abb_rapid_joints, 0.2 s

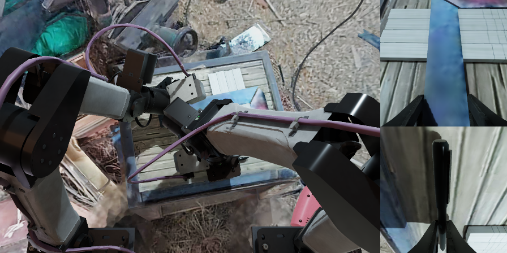R joints 49 99 48 -45 11 -52, 181 -71 14, 7 -19 -98, 98 20 3, 7. L joints -20 112 44 12 39 46, 321 -4 15, 18 -75 -64, -98 -21 -3, 40. Camera 2 -2 698, 36 1 -93, -1 -100 -1
T_ROB_R: MoveAbsJ [48.9,99.4,48.3,-44.7,10.6,-51.9], vmax, fine, tool0;
T_ROB_R: g_MoveTo 7.0;
T_ROB_L: MoveAbsJ [-20.3,112.4,44.4,12.1,39.2,45.6], vmax, fine, tool0;
T_ROB_L: g_MoveTo 40.1;

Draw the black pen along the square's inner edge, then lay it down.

T_ROB_R: MoveAbsJ [49.0,99.6,48.3,-45.5,10.9,-51.8], vmax, fine, tool0;
T_ROB_R: g_MoveTo 0.0;
T_ROB_L: g_MoveTo 0.0;
